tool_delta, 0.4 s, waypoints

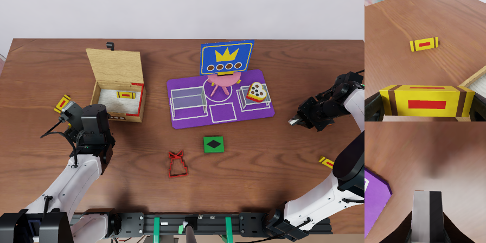R 425 731 283, -19 97 14, 63 23 -74, 17. L -329 663 254, -66 50 56, 64 -1 76, 71. Camera 793, 1 94 35, 100 -1 0

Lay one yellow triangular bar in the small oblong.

R495503504502513483483 L469533465496500505459
